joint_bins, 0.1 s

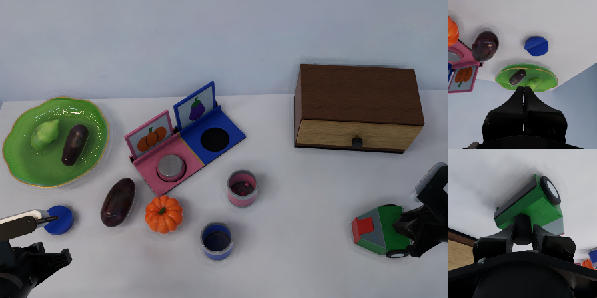R joints -33 92 -37 47 45 -112, 270 -341 75, 37 37 -86, -70 71 0, 24. L joints 8 37 -28 0 45 -10, 193 322 195, 64 11 -76, -25 96 -7, 0. Camera 3 2 855, 49 1 -87, -1 -100 -2

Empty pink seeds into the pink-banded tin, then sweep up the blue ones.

130 126 125 125 130 133 23 128 128 128 128 128 128 0
